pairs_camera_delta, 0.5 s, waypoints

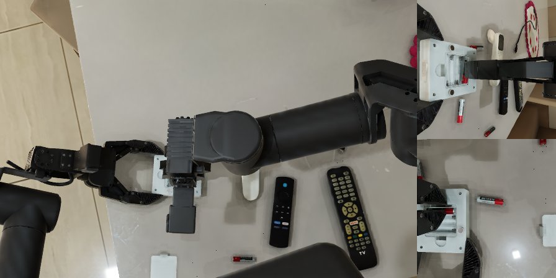R -48 72 1041, 0 22 98, -100 -5 1, 9. L -93 76 1069, 90 14 40, -5 97 -22, 82. Camera 1074, 0 -22 -98

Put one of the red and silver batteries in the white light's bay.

R: position x=+0 y=+0 z=+1 rotation rx=+0.0 ry=+0.2 rz=+0.0 grip=+15 | L: rotation rx=+0.0 ry=+0.0 rz=+0.1 grip=-41
